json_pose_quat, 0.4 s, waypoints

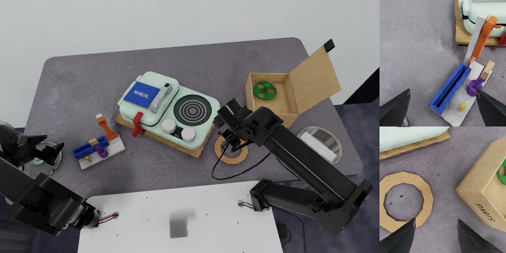R 217 -241 188, 50 -15 -85, 49 -76 42, 44. L 222 387 199, 69 -38 -61, -48 -88 0, 71. Camera -146 -44 865, 50 -3 -87, -9 -100 -1
{"right": {"position": [0.217, -0.241, 0.188], "rotation": [0.158, 0.912, 0.308, 0.221], "gripper": 0.044}, "left": {"position": [0.222, 0.387, 0.199], "rotation": [0.107, 0.871, -0.222, 0.426], "gripper": 0.071}}

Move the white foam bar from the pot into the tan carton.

{"right": {"position": [0.189, -0.396, 0.159], "rotation": [0.079, 0.941, 0.311, 0.108], "gripper": 0.050}, "left": {"rotation": [0.107, 0.871, -0.222, 0.425], "gripper": 0.072}}
